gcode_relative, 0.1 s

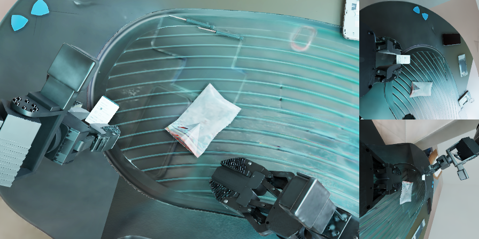R 266 -48 43, 47 71 -53, 84 -55 0, 0. L 360 153 28, 34 -24 -91, -56 -83 0, 32. Camera 147 3 838, 26 2 -97, -1 -100 -2

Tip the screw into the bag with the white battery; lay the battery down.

T2 G91 G1 X-11.8 Y-13.1 Z-1.2 A0.2 B0.0 C-3.4 S21.4
